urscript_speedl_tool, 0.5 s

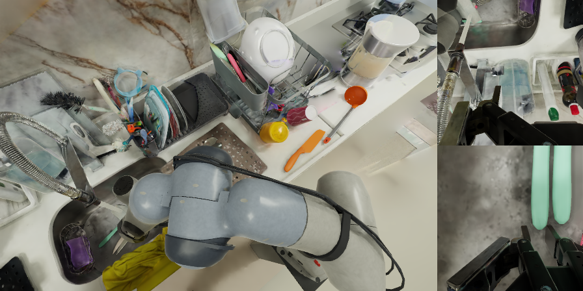R -315 1000 162, -2 100 -6, -83 1 56, 25. L -450 420 -57, -29 88 38, -83 -3 -56, 87. Camera 1014, 0 90 44, 100 0 0

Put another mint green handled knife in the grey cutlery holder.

speedl(in_tool([-0.005, -0.012, 0.002, 0.01, -0.01, 0.04]), a=5) # right
rq_move(182) # right
speedl(in_tool([0.000, 0.000, 0.000, 0.00, 0.00, 0.00]), a=5) # left
rq_move(1) # left
